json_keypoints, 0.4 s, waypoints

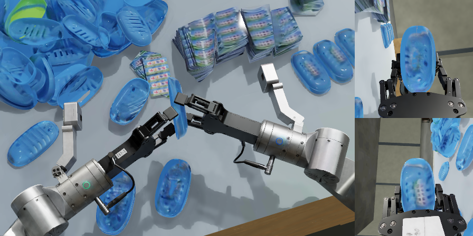R 467 -52 135, 60 80 4, 9 -1 -100, 58. L 447 -17 133, 38 -92 5, -9 1 100, 69. Camera 119 64 816, 44 -13 -89, -28 -96 0
{"right": {"points": [394.8, -147.1, 129.6, 464.0, -51.4, 173.5, 470.7, -52.1, 96.2]}, "left": {"points": [402.1, 93.5, 127.0, 443.3, -16.9, 177.0, 451.5, -18.1, 88.3]}}

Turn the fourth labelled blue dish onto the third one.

{"right": {"points": [394.9, -147.2, 129.6, 465.8, -51.6, 153.6, 469.0, -51.9, 116.4]}, "left": {"points": [403.3, 86.2, 126.7, 444.4, -24.4, 174.9, 452.5, -25.3, 89.6]}}
